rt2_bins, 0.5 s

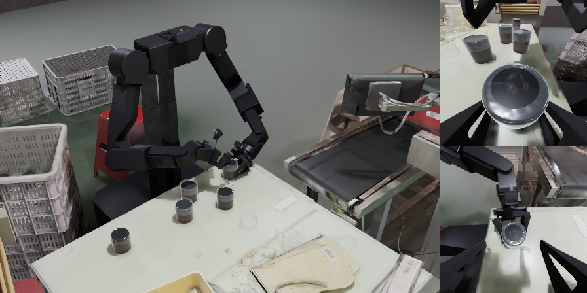R 294 17 123, 4 82 -57, 100 -5 1, 94. L 298 58 28, 9 -92 -37, -100 -10 1, 66. Camera 1447 -1054 1251, -61 56 -56, 68 74 0

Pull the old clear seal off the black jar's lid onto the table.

0 124 137 127 126 128 140 15 121 129 120 128 127 124 118
